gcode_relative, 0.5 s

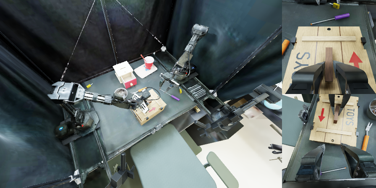R -126 -147 159, -18 66 -73, 97 26 0, 40. L -139 -7 112, 6 -71 -70, -100 -8 0, 14. Camera -434 216 837, 45 -26 -85, -50 -87 0

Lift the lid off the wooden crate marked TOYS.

T1 G91 G1 X0.0 Y0.0 Z0.0 A0.0 B0.0 C0.0 S41.6
T2 G91 G1 X0.9 Y-9.7 Z1.7 A0.0 B0.0 C0.0 S0.0
